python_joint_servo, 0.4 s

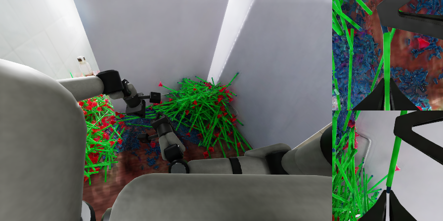R joints -22 20 -88 -102 -102 68 -30, 464 91 159, 96 25 -13, 2 40 91, 3. L joints -49 63 -58 -119 7 39 -55, 466 165 145, 7 -26 -96, -100 -6 -6, 5. Torso joints 600. Base. Camera 61 59 594, 70 0 -72, 1 -100 0
right.servo_j([-0.392, 0.352, -1.529, -1.782, -1.779, 1.185, -0.527])
right.gripper.move(0.003)
left.servo_j([-0.848, 1.106, -1.008, -2.079, 0.118, 0.682, -0.961])
left.gripper.move(0.005)
torso.move(0.600)
base.move(0.000, 0.000, 0.000)

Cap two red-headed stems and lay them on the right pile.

right.servo_j([-0.392, 0.351, -1.541, -1.781, -1.796, 1.192, -0.548])
right.gripper.move(0.000)
left.servo_j([-0.836, 1.107, -0.995, -2.127, 0.236, 0.830, -0.876])
left.gripper.move(0.000)
base.move(0.000, 0.000, -0.001)
